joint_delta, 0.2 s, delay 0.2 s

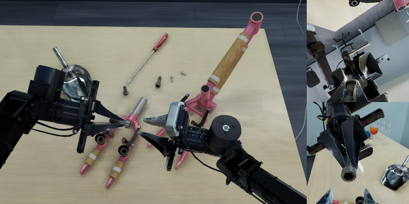R joints 36 70 42 27 -39 -2, 250 10 277, 25 97 -2, 97 -25 -1, 35. L joints -17 81 78 -56 59 -91, 265 76 276, 1 -90 -43, 85 -22 48, 12. Camera -11 -6 849, 50 0 -86, 0 -100 0

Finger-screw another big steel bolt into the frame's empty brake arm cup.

R535564517576522468501 L500500500500500500488
